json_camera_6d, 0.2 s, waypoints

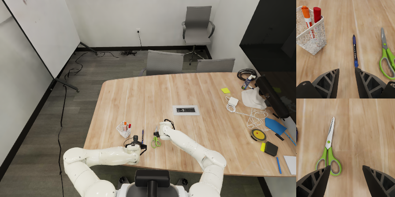R 112 290 1164, 2 35 94, 100 0 -2, 49. L -81 335 1146, 4 2 100, 100 2 -4, 25. Camera 1196, -2 -66 -75
{"right": {"position": [0.112, 0.290, 1.164], "rotation": [0.011, -0.936, 0.353, 1.000, 0.003, -0.023], "gripper": 0.049}, "left": {"position": [-0.081, 0.335, 1.146], "rotation": [0.018, -1.000, 0.016, 0.999, 0.017, -0.041], "gripper": 0.025}}

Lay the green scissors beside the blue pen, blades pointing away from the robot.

{"done": true}
